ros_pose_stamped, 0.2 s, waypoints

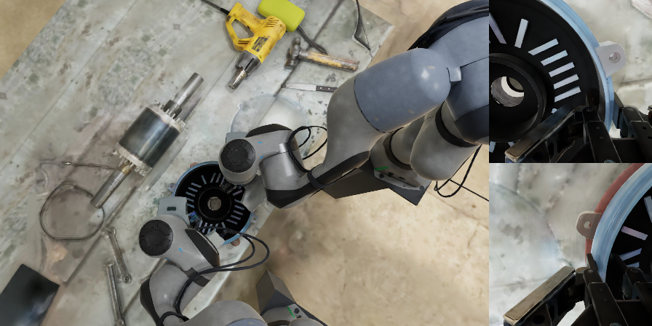R 357 16 94, -1 1 -100, 17 99 0, 21. L 397 237 95, -1 0 -100, 17 98 0, 21. Camera 279 108 1130, 9 -13 -99, -82 -57 0
right_pose: {position: {x: 0.3568, y: 0.0159, z: 0.0942}, orientation: {x: -0.085, y: -0.996, z: -0.002, w: 0.004}}
right_gripper: {position: 0.0214}
left_pose: {position: {x: 0.3965, y: 0.2366, z: 0.0954}, orientation: {x: -0.087, y: -0.996, z: 0.000, w: 0.004}}
left_gripper: {position: 0.0207}

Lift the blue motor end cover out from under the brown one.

right_pose: {position: {x: 0.3564, y: 0.0140, z: 0.0967}, orientation: {x: -0.085, y: -0.996, z: 0.002, w: -0.003}}
right_gripper: {position: 0.0089}
left_pose: {position: {x: 0.3963, y: 0.2367, z: 0.0981}, orientation: {x: -0.087, y: -0.996, z: -0.002, w: 0.000}}
left_gripper: {position: 0.0086}
